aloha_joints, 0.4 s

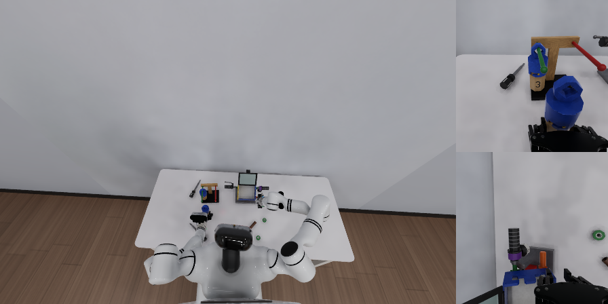R joints 51 69 -149 -107 46 60 -186, 393 -197 148, 43 5 -90, -90 6 -43, 26. L joints 2 -112 148 90 44 -48 -83, 352 157 47, 77 -4 -64, -6 -100 -1, 42. Camera -102 11 1281, 63 -1 -78, -1 -100 0
[0.031, -1.948, 2.578, 1.567, 0.770, -0.832, -1.441, 0.72, 0.886, 1.210, -2.598, -1.860, 0.808, 1.040, -3.239, 0.45]

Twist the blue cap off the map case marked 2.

[-0.018, -1.911, 2.647, 1.586, 0.753, -0.756, -1.393, 0.00, 0.849, 1.074, -2.525, -1.923, 1.003, 0.952, -3.283, 0.45]
